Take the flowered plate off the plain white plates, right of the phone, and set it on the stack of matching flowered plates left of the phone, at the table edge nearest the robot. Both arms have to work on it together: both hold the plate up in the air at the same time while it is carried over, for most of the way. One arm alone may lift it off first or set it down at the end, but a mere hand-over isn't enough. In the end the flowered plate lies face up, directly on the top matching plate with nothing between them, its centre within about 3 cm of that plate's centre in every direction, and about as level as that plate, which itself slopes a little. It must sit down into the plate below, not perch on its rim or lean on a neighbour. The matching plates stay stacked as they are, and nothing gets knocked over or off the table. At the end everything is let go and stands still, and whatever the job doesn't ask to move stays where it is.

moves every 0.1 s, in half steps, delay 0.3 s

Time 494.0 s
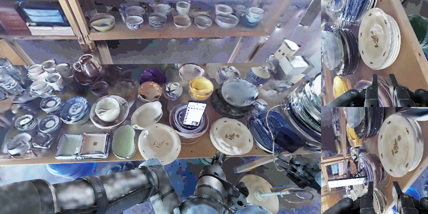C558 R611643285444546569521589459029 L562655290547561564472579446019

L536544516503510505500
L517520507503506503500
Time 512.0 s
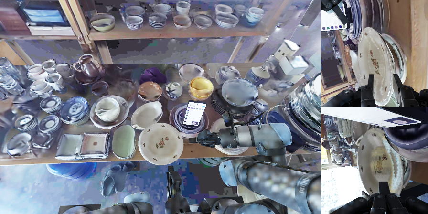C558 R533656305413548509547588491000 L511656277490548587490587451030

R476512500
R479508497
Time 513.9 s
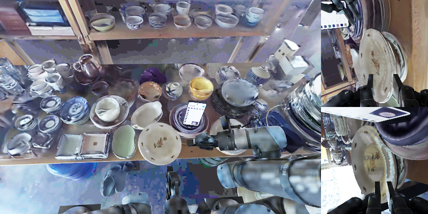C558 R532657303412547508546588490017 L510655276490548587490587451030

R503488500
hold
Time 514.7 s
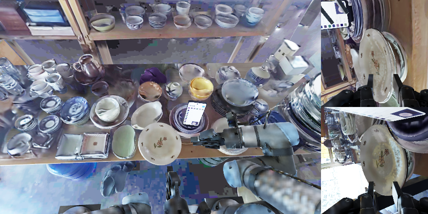C558 R534649303412547508546588489028 L510655276490548587490587451030

hold
hold
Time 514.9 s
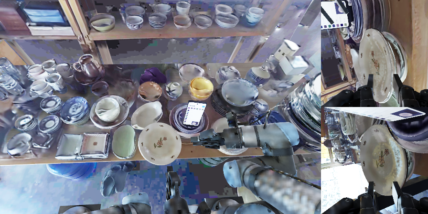C558 R534649303412547508546588489028 L510655276490548587490587451030

hold
hold
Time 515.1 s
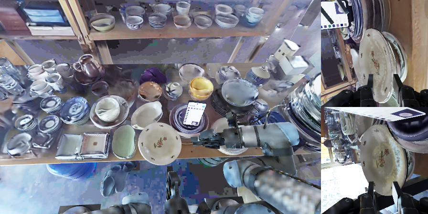C558 R534649303412547508546588489028 L510655276490548587490587451030

hold
hold
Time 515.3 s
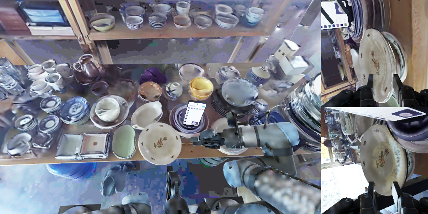C558 R534649303412547508546588489028 L510655276490548587490587451030

hold
hold
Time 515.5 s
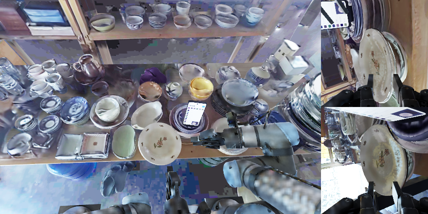C558 R534649303412547508546588489028 L510655276490548587490587451030

done
